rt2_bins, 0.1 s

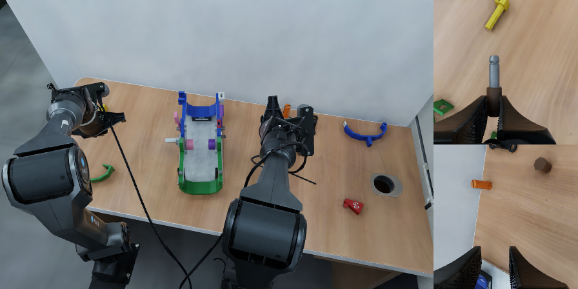R 352 -157 137, 65 4 -76, -75 -18 -64, 29. L 281 293 100, 32 17 -93, 47 -88 1, 14. Camera -178 -117 807, 56 11 -82, 20 -98 1

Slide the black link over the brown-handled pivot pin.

0 133 120 125 115 126 134 174 128 128 128 128 128 128 255
